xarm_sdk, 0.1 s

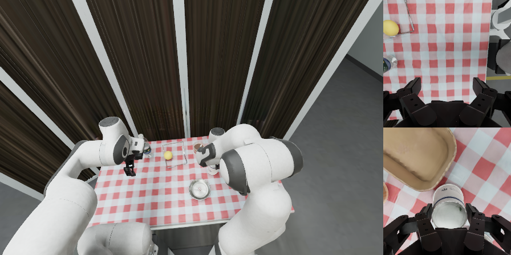R 422 -187 81, -2 0 -100, -85 -53 2, 56. L 321 245 300, -3 -1 -100, -100 1 3, 85. Camera -113 -42 1066, 66 -2 -75, -6 -100 -3
right.set_servo_cartesian([422.3, -187.5, 80.7, 178.9, 0.5, -58.1])
right.set_gripper_position(556)
left.set_servo_cartesian([320.6, 244.6, 299.8, 178.4, -0.8, -90.5])
left.set_gripper_position(850)

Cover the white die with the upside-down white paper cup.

right.set_servo_cartesian([383.7, -157.6, 122.8, 179.7, 0.2, -58.3])
right.set_gripper_position(555)
